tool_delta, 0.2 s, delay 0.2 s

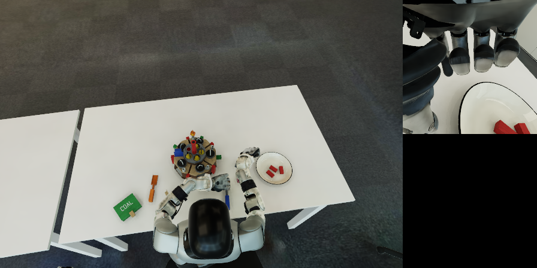R 228 1048 541, 34 94 -8, -31 3 -95, 51, tips -16 -65 138, -17 -130 135, 2 -82 86, 16 -84 82, 28 -86 76. L 71 1065 417, -2 98 19, 100 1 5, 50, tips 13 66 138, 10 129 135, 17 82 84, 30 83 78, 44 87 71. Camera 1121, -2 83 56, 100 2 0

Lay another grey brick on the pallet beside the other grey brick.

R500499499500500500503t500499500m500500500r500500500 L476455488498500501504t500500500i500500500r500500500
